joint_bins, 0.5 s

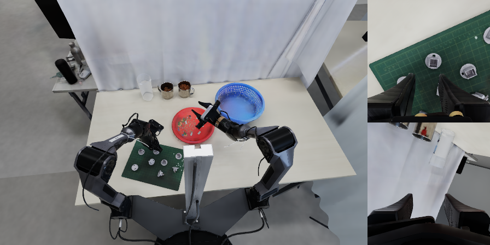R joints 20 100 -39 -26 -51 -5, 397 -66 213, 75 64 -16, -66 68 -33, 48. L joints -25 94 -51 -1 45 19, 269 172 86, 11 -6 -99, -68 -74 -3, 34. Camera -161 35 972, 53 -3 -85, -6 -100 0

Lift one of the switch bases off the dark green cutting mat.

128 129 128 128 128 128 120 123 145 119 129 134 130 86
